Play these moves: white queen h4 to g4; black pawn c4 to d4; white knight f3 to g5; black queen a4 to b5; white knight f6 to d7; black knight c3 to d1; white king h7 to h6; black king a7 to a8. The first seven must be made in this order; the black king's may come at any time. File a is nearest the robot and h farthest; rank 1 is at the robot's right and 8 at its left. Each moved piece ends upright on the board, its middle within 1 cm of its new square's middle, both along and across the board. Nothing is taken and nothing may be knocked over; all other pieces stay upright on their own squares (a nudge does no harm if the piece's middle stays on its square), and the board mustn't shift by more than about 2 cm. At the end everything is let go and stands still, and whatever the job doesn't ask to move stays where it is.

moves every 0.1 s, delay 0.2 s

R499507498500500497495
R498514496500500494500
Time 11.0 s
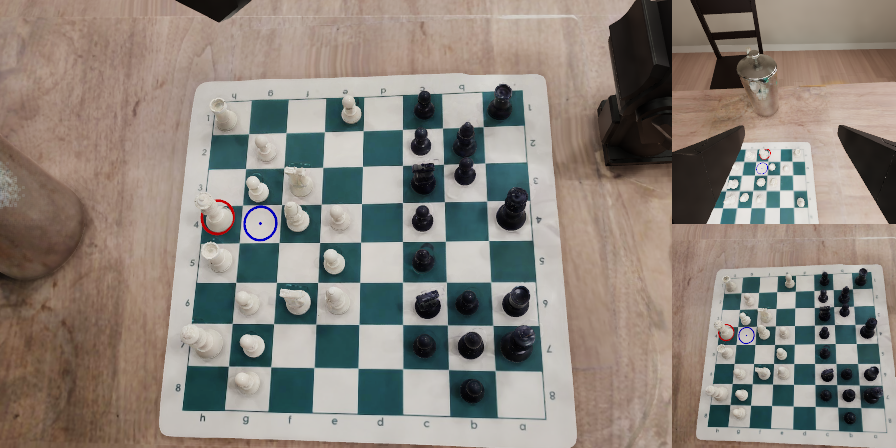C569 R464574322424565502503500600086

R495531490500500486488
R493543485499500479492
R491556481499500474483
R490561480499500472491
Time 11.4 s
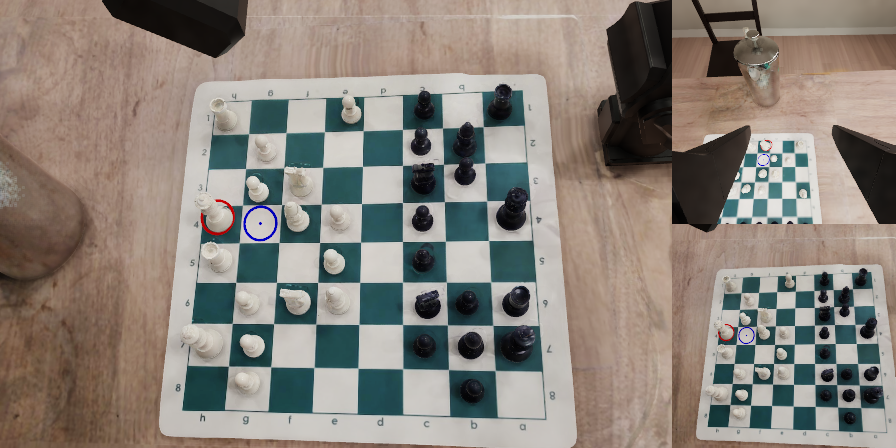C569 R462586318437578502503500600067

R490565479499500470480
R490564480499500470495
R492562481499500473483
R491559482499500476500
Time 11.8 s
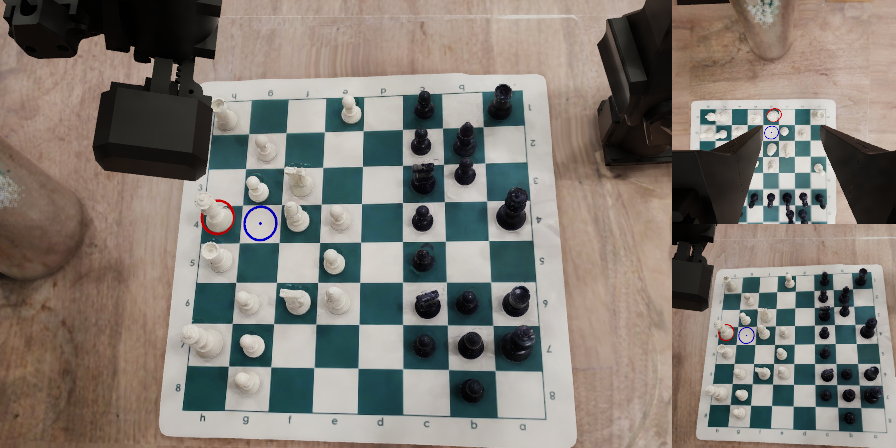C569 R458611310474596501503499600038

R494546487500500483490
R495533493500500489500
R498516496500500496500
R499505499
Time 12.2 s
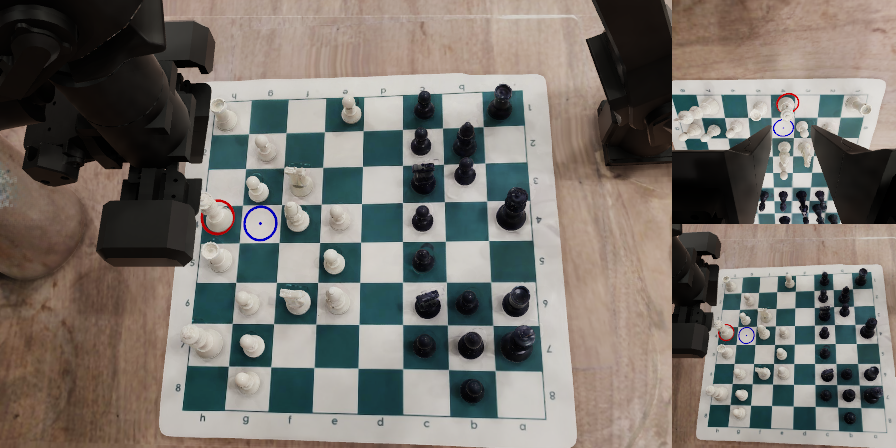C569 R456629305498600501503499600032

hold
hold
hold
hold
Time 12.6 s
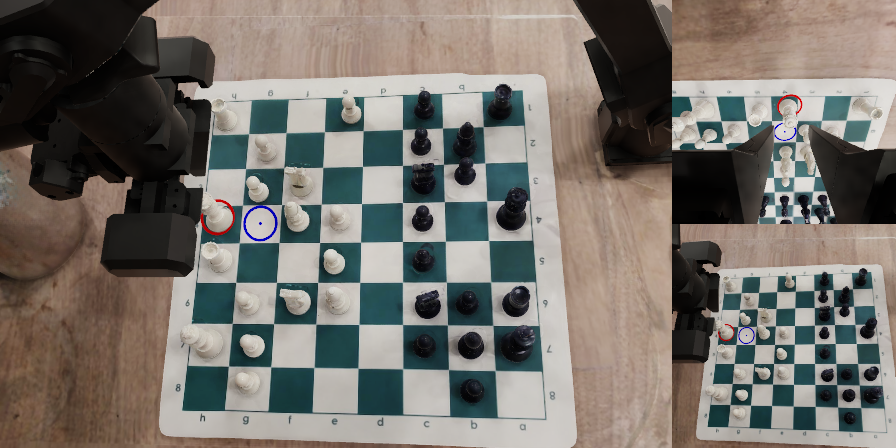C569 R456632304500600501503499600032

R499511499
R498523500499500500500
R499525500
R499520500
R499511500500501500478
R500504500500501500478
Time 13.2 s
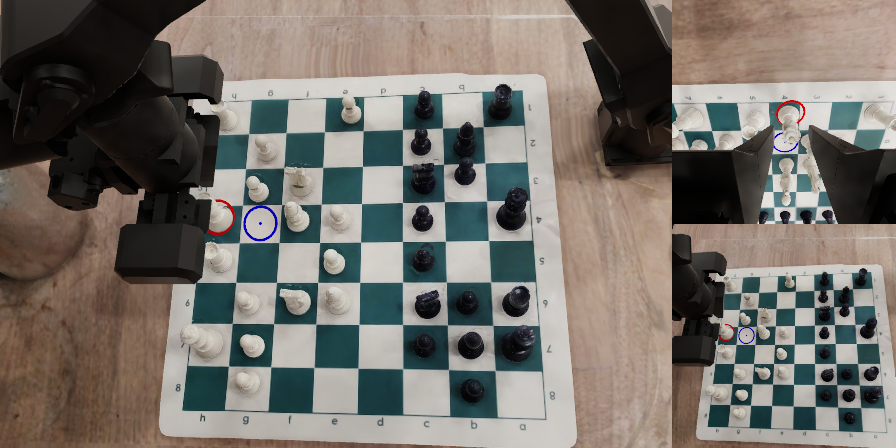C569 R455640305500600500503500600032

R501501500500500500490
hold
hold
hold
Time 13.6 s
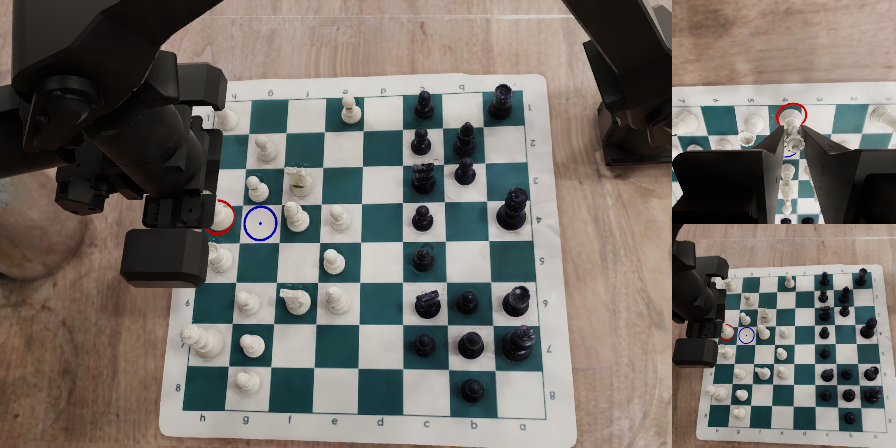C569 R456641304500600500504500600013

R500498500500500499507
R500496500
R500491500
R500488500
R500487500
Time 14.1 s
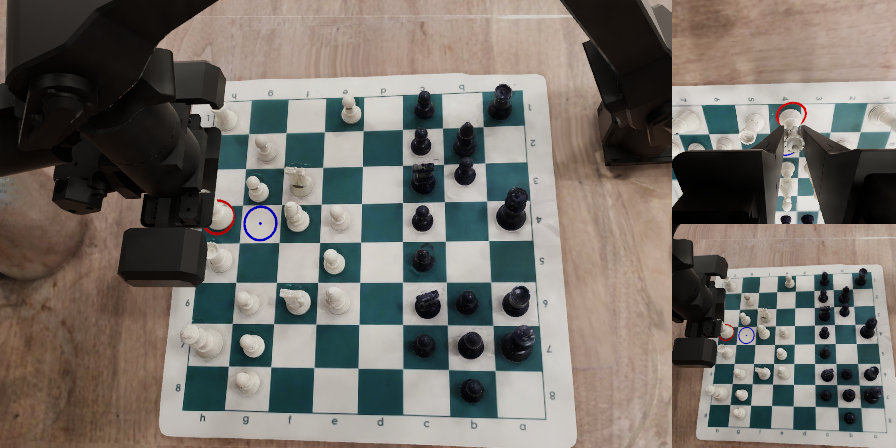C569 R456640304501600500504500600013

R500489500
R500495500
hold
hold
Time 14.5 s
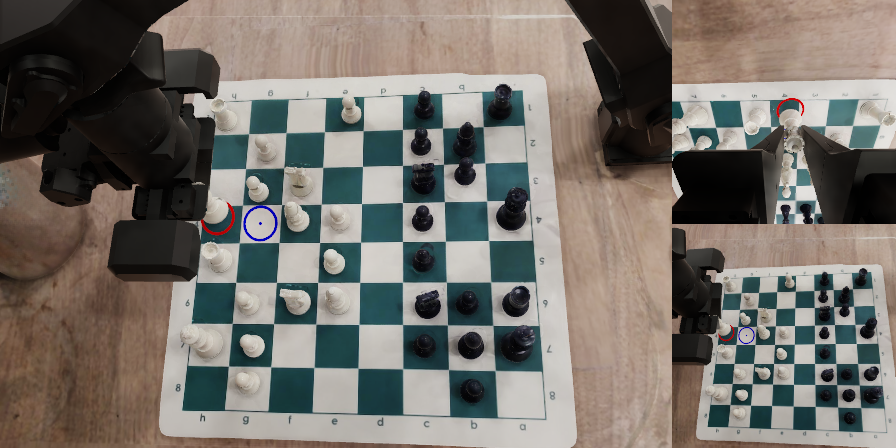C569 R455636304501600500504500600013

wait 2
R507502499
R513504497
R522511496
R528516496
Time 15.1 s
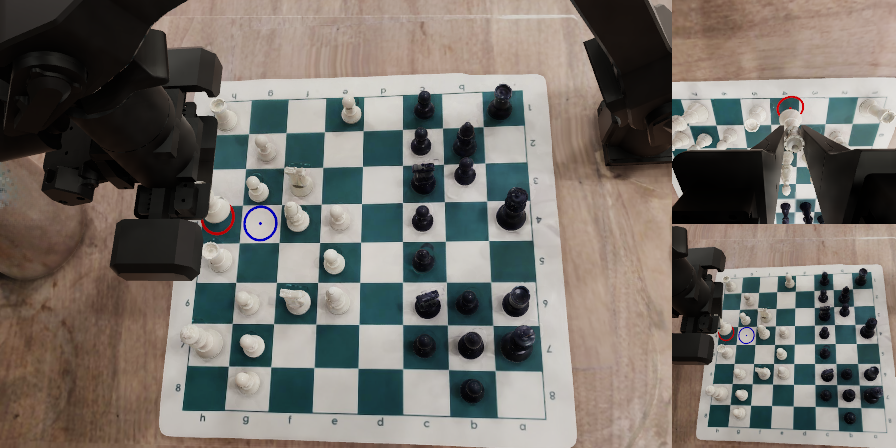C569 R458637304501600500503500600013

R520514497
R510509499
R502503500500500500520
R501501500500500500520
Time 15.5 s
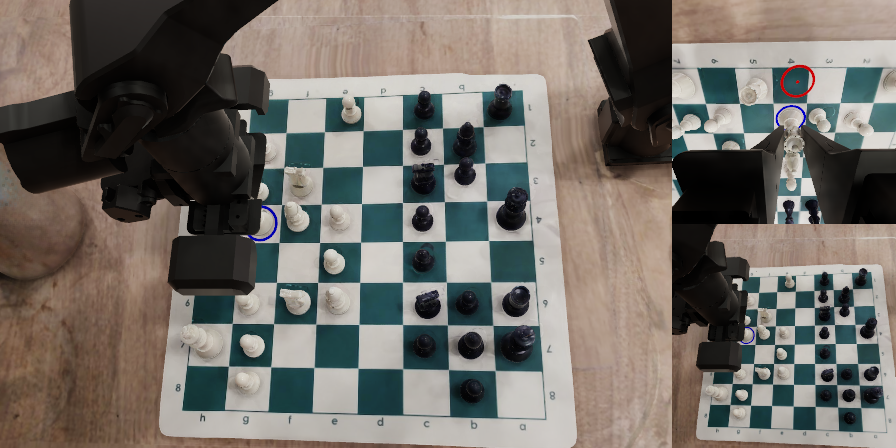C569 R465641303501600500503500600013

R500500500500500500511
hold
hold
hold
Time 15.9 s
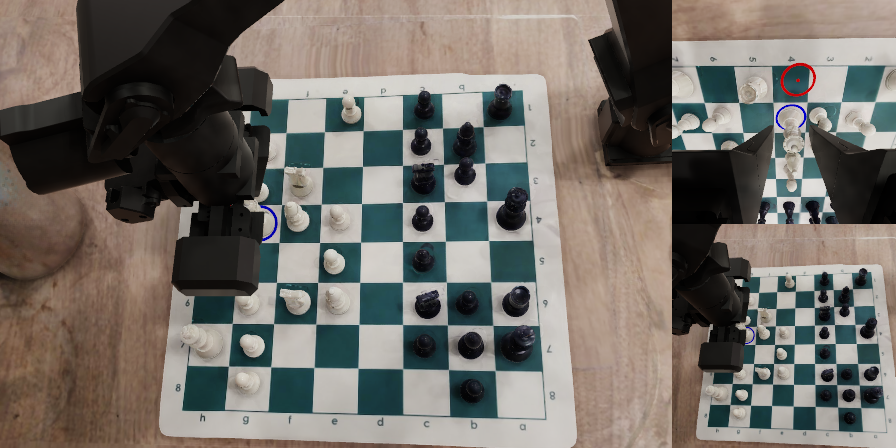C569 R466642303501600500503500600032

R500494500
R500489500
R510478500
R518470500
R534478499
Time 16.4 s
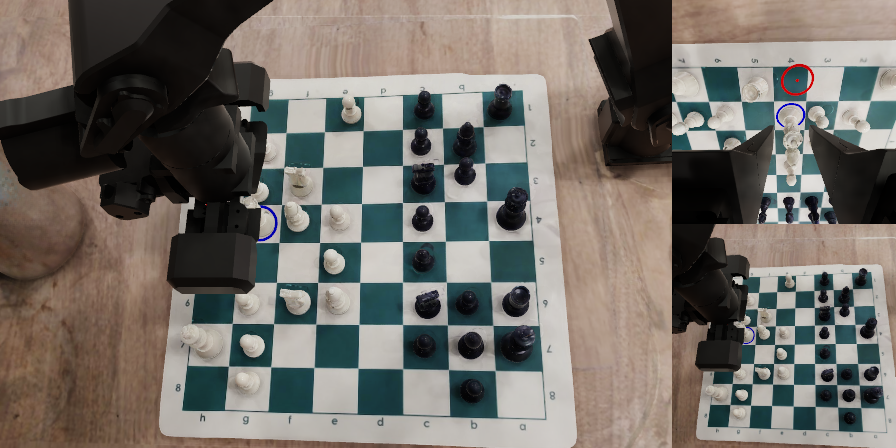C569 R467637303501600500503500600032

R544490499
R555504499500500500496
R559511498
R555514499
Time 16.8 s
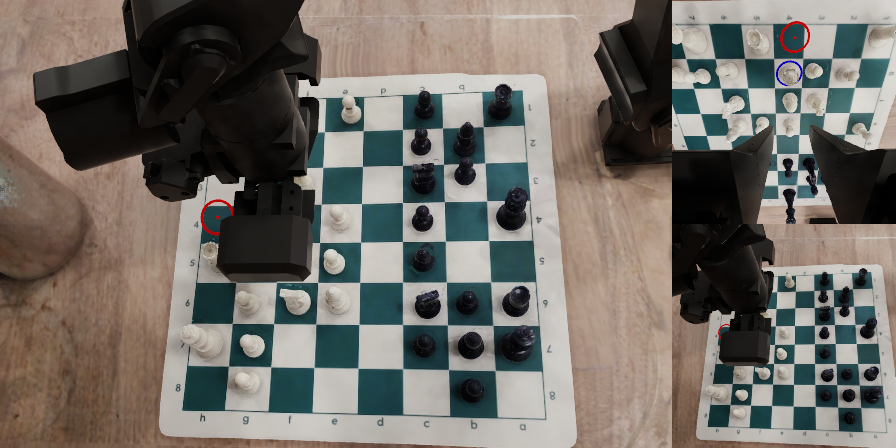C569 R483631302501600500503500600031

R546512499
R532512499
R520512499
R508507500
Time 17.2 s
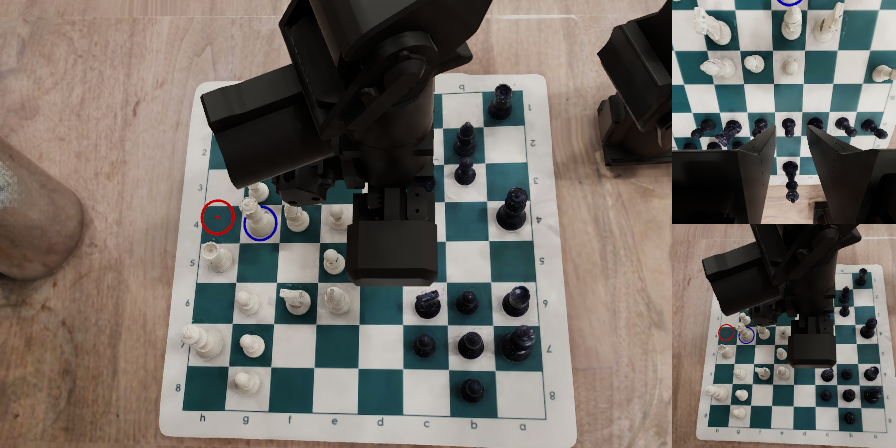C569 R502636302500600500503500600028

R503502500
hold
hold
hold
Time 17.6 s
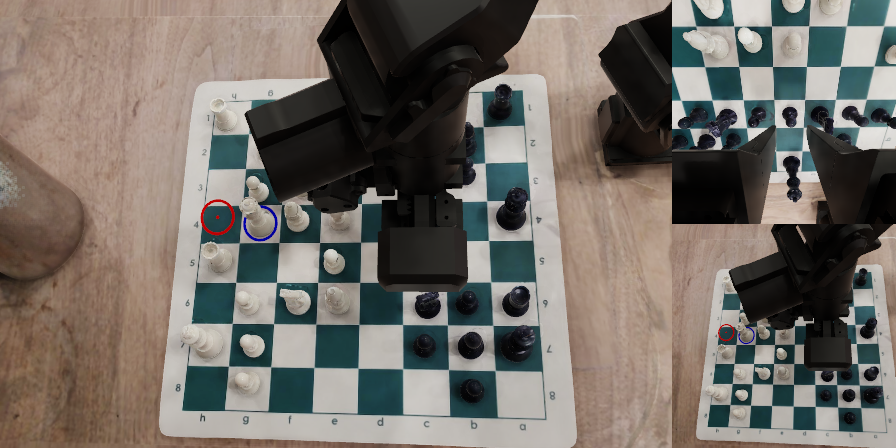C569 R504638301500600500503500600028

hold
R500507501
R500514501
R500518501
R500518500499500500500
R501511500499500500479
R501504500499500500479
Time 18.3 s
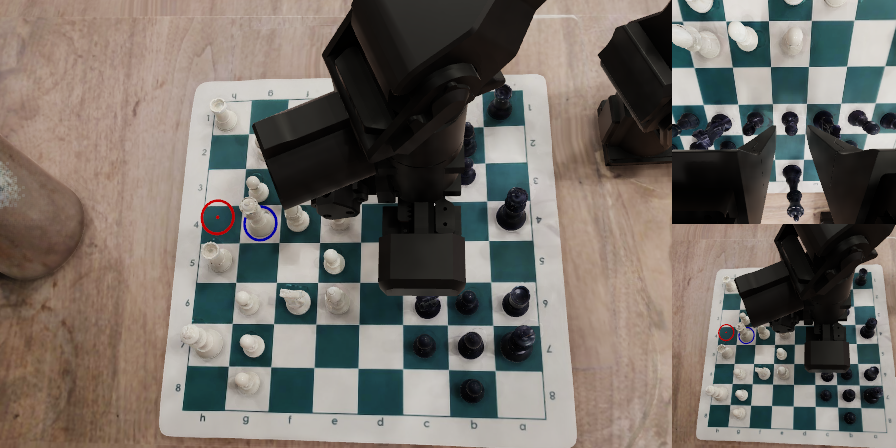C569 R504644302500600500504500600028

R501501500500500500491
hold
hold
hold
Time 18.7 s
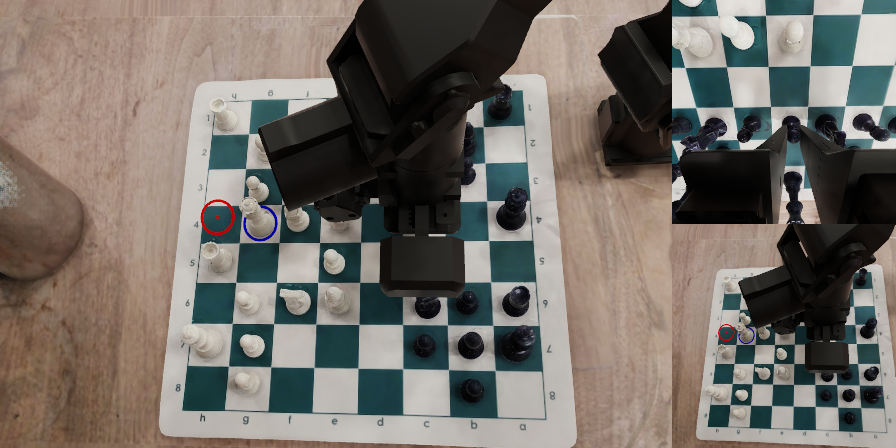C569 R504645302500600500504500600009

R500498500
R500496500
R500491500
R499487500
R499488499
R500490499
R500495500
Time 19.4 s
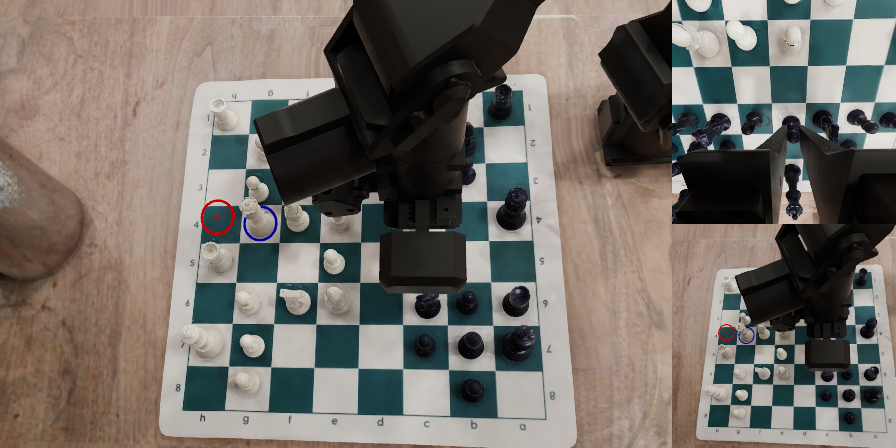C569 R504642302500600500504500600009

R500498500
hold
hold
R493501500
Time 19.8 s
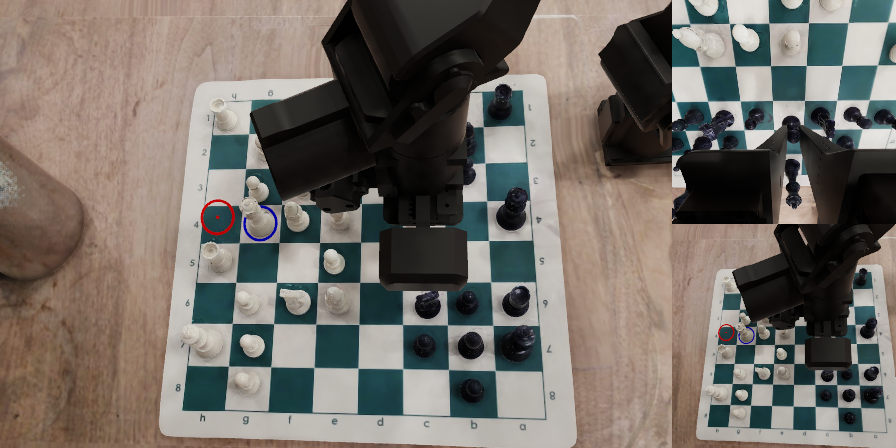C569 R504640302500600500504500600009

R487502500
R479509500
R474515500
R481512500
R491507499
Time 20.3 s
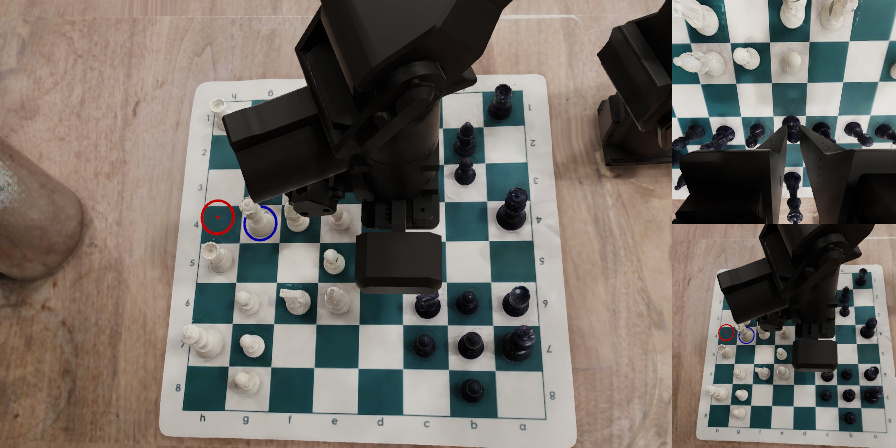C569 R497643302500600500504500600009

R498503500500499500519
R499501500500500500519
R499500500500500500511
hold
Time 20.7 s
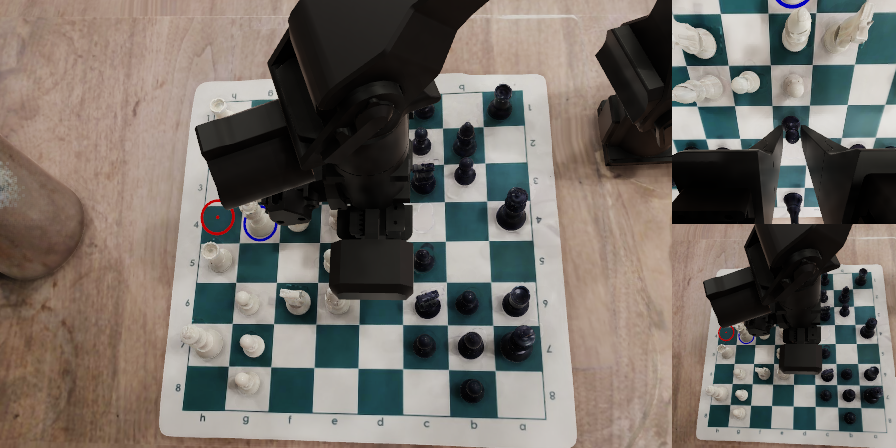C569 R495645302500600500504500600023

hold
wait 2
R500494500
R500489500
R496481502500501500500
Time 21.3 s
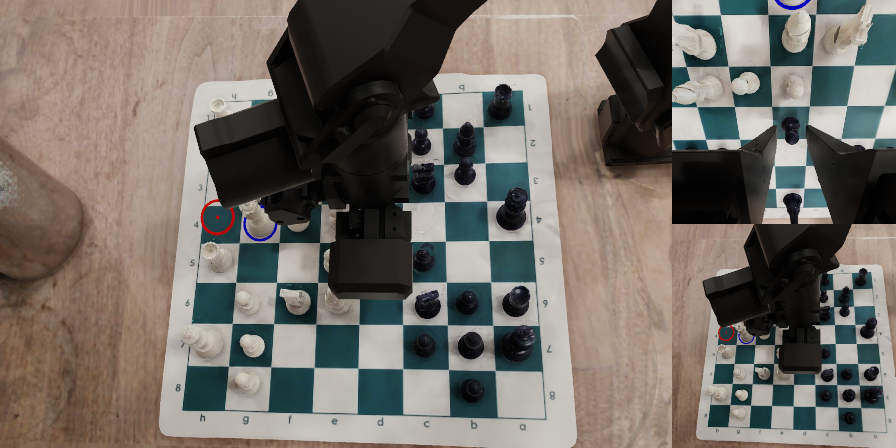C569 R494644302499600500504500600026

R493477504500502500500
R480481511500506501500
R471489516499509501500
R464493520500512500500
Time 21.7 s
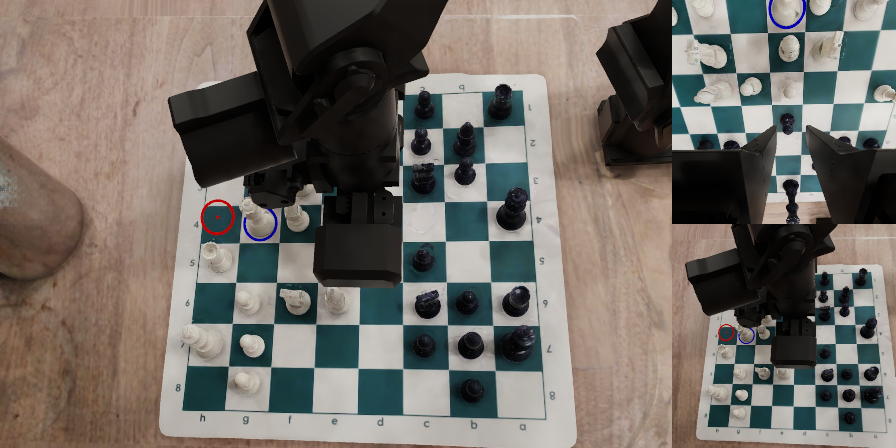C569 R491637304500600500507500600026

R463495520500512500500
R472500515500508500500
R482504510500505500500
R492503504
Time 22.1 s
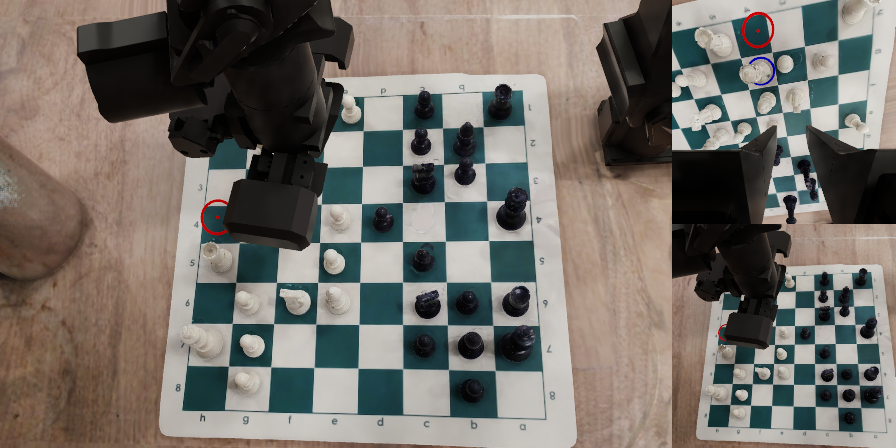C569 R479635310499600499520501598026

R497501502
hold
hold
R501508500500497500500
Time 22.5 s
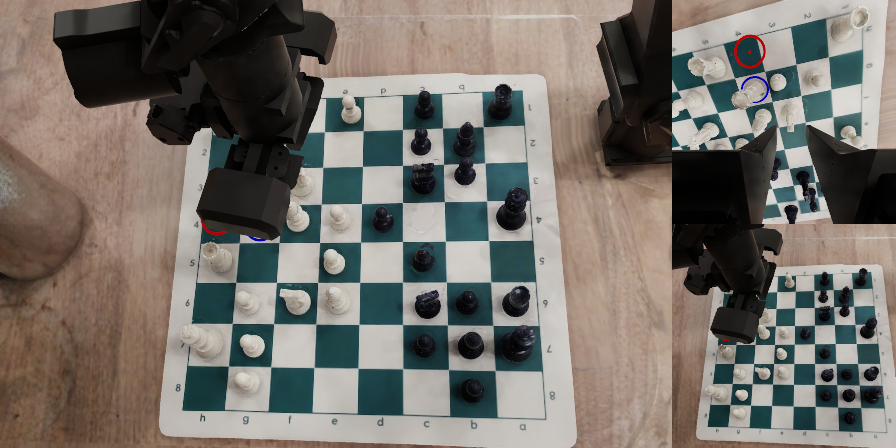C569 R475636312500600499523501597026

R500515500500495500500
R501520500500493500500
R500520499500493500500
R501512500500496500479
R500504500500499500479
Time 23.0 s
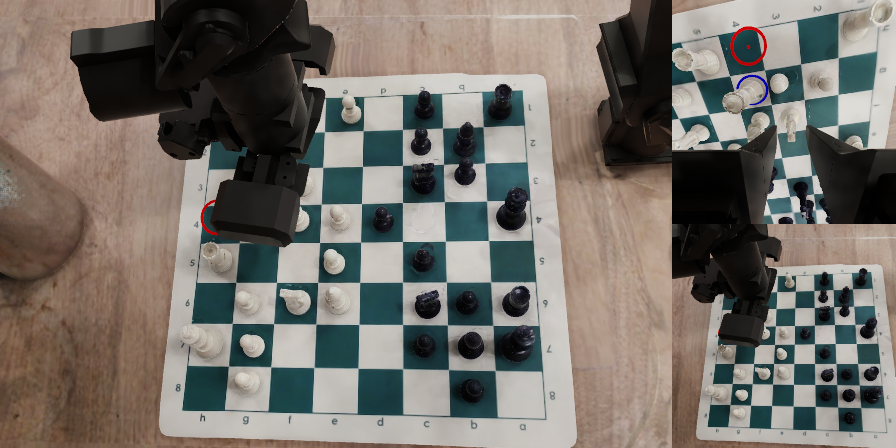C569 R476643312499600499515501599026

R500500500500500500492
hold
hold
hold
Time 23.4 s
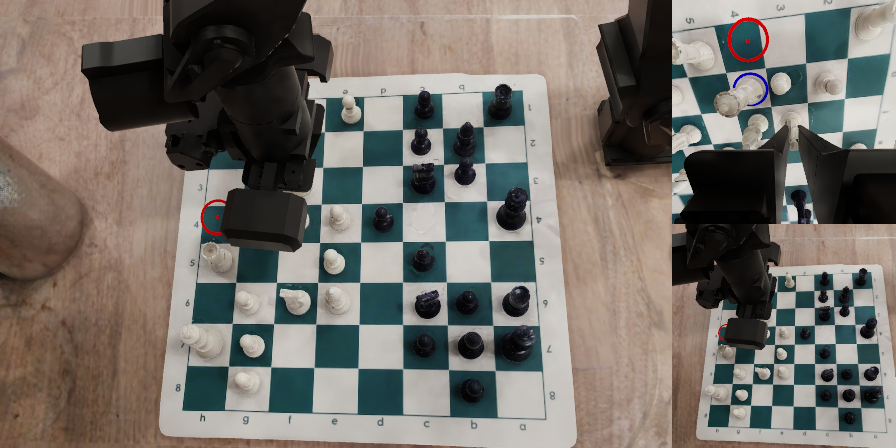C569 R476644312500600499514501599006

R500496500500500500506
R500493500
R500485500
R501478500
R500470500
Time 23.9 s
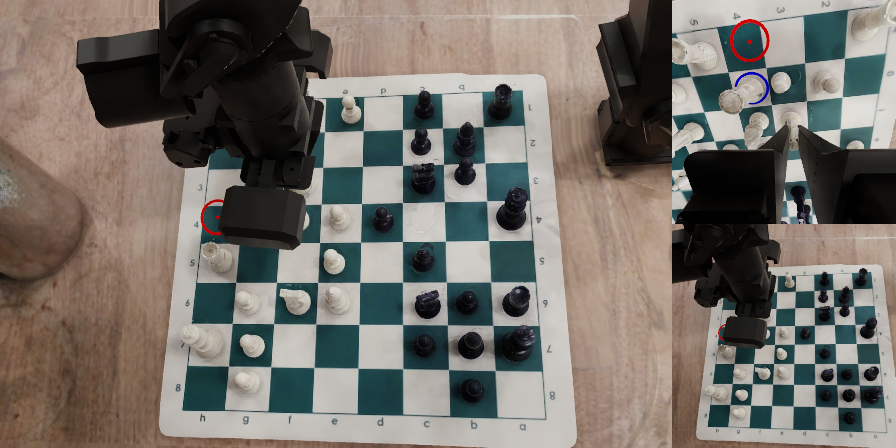C569 R475641312500600499514501599006

R500466500
R500473500
R500481501
R501492500
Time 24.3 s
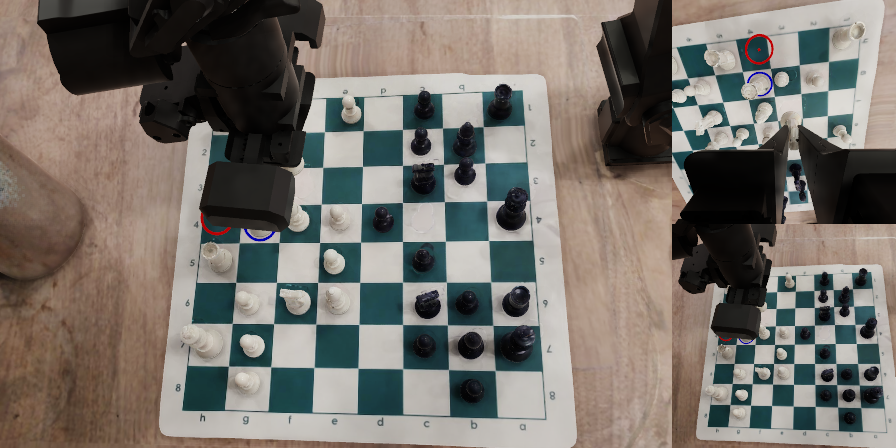C569 R476629312500600499514501599006

R501497500
hold
hold
R501501494
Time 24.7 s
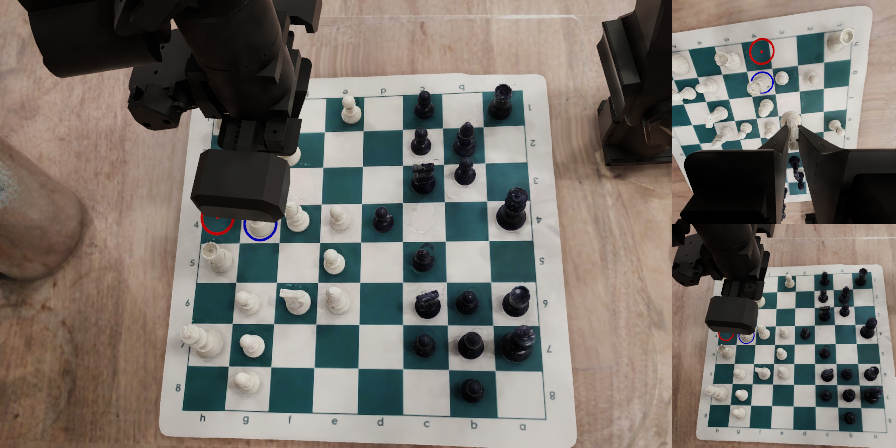C569 R476627312500600499514501599006

R502501489500499500500
R502503476500497500500
R500503468499496500500
R488510465499495500500
R477517467500495500500
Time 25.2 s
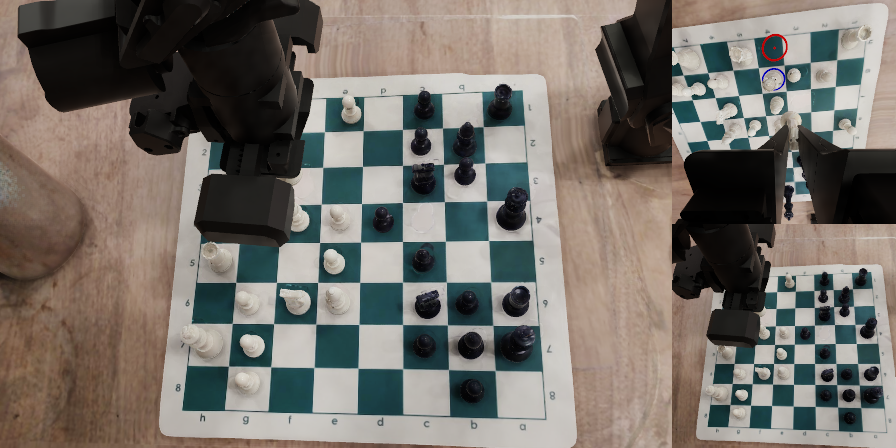C569 R476627305499600499511501599006

R475523476500495500500
R476525485500497500500
R485523494
R493520498
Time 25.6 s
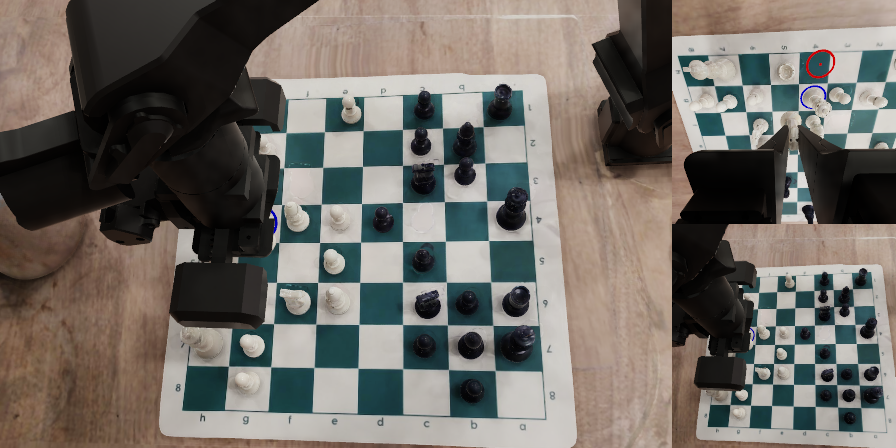C569 R468634294500600499505501600006

R499516499
R500513500
R500508500
R500505500
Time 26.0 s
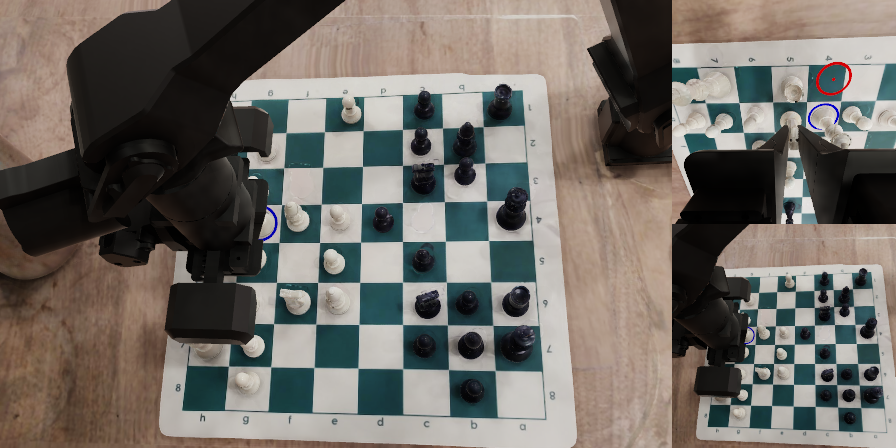C569 R465642293500600499505501600006

R500503500500499500519
R500502500500499500519
R500501500500500500511
hold
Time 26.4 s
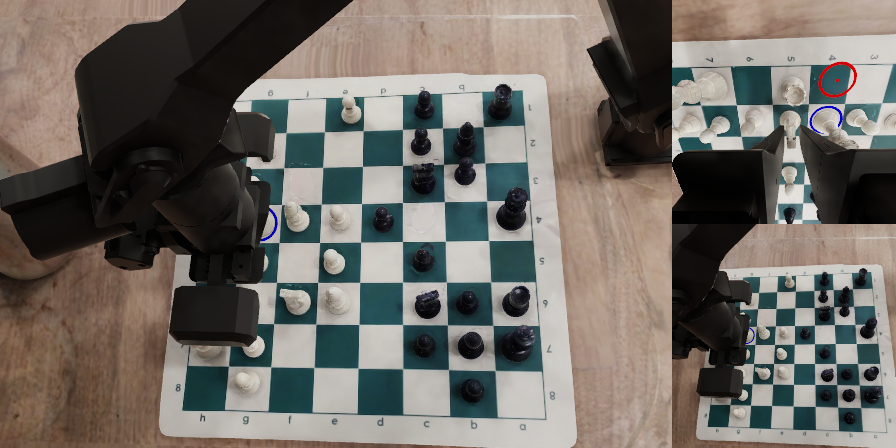C569 R465644293500600499504501600028

hold
hold
R501494500
R502487499
R513475501
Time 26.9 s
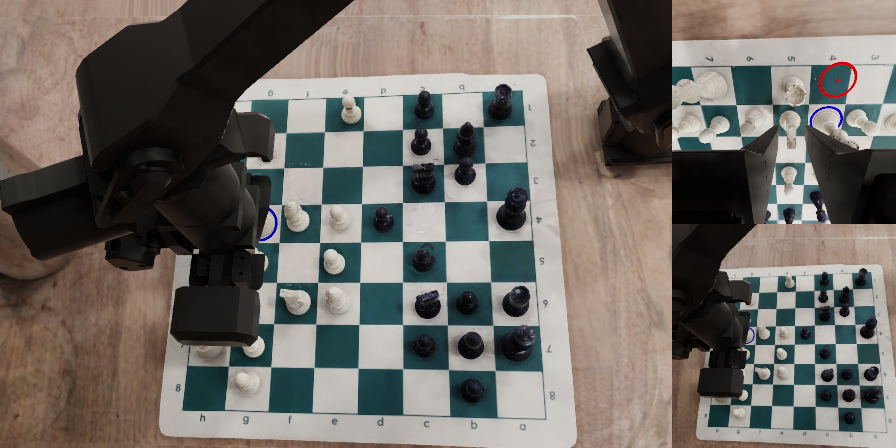C569 R465643293500600499504501600024

R524467504
R542475507
R554487508
R563497510500500499506
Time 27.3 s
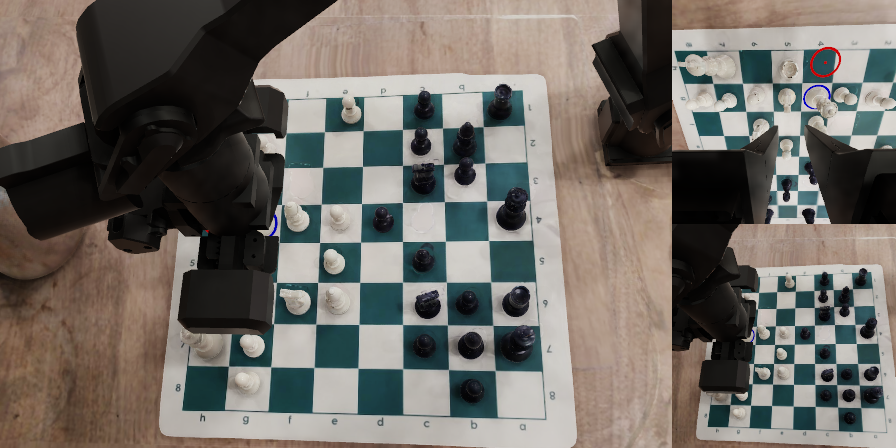C569 R472634294500600499504501600024

R564498509500500500506
R566500510500500500506
R566500510
R560500509
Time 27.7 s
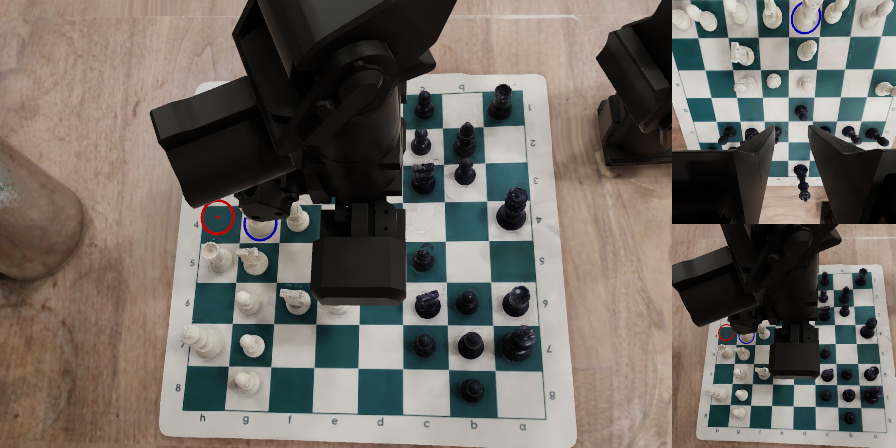C569 R497631298500600499503502600030

R554500507
R537505505
R523508504
R510505502
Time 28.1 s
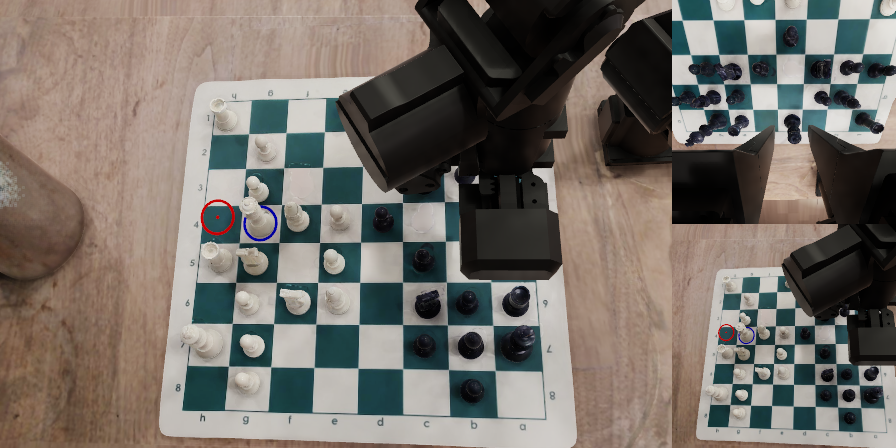C569 R521631301500600499504501600031

R503501500
hold
hold
R499512500
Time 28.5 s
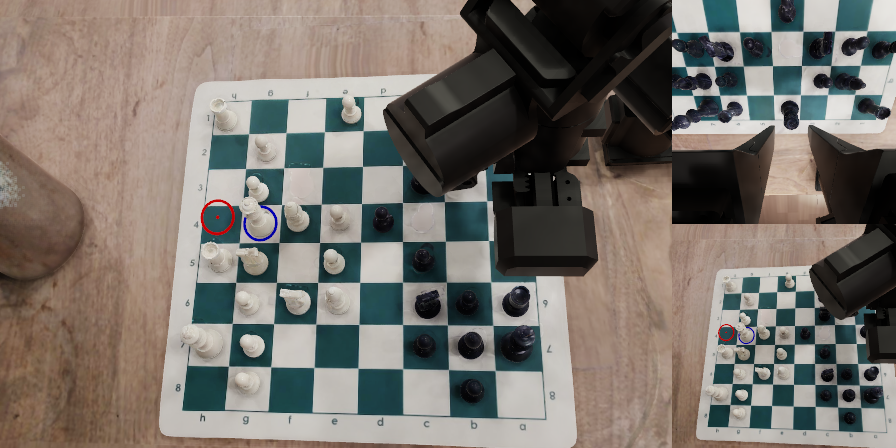C569 R524633302499600499503501600031

R500524500
R500526501499500499500
R500521501
R501511501500500500479
R501504500500500500479
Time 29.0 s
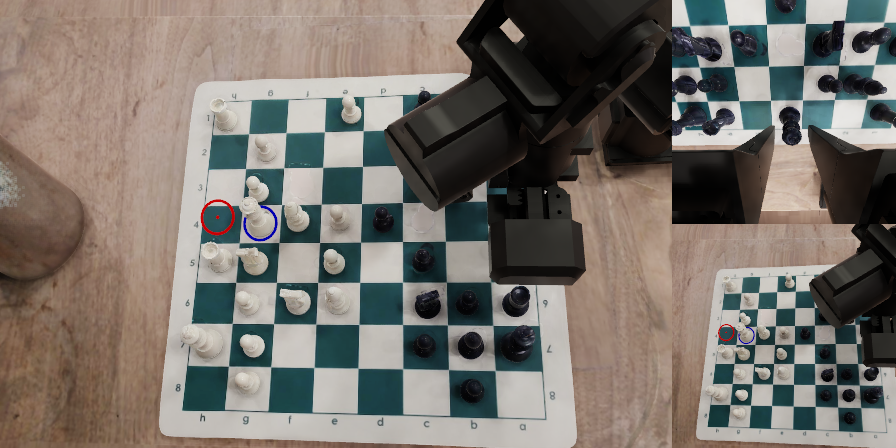C569 R523640302500600498504502600031

R500500500500500500490
hold
hold
hold
